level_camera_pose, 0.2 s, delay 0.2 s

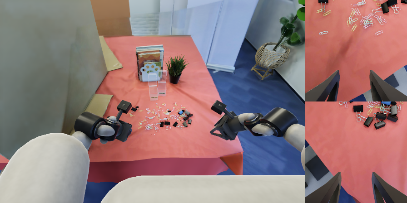R 266 543 365, -42 84 35, 64 0 77, 42. L -115 544 362, 24 84 49, 90 -1 -43, 42. Base. Camera 684, 0 71 70, 100 0 0
R566636341458584535564500577042 L471636340524584549590499457042 B500500500

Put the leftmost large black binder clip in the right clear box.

R566636341458584535564500577043 L471636340524584549590499457043 B520503500
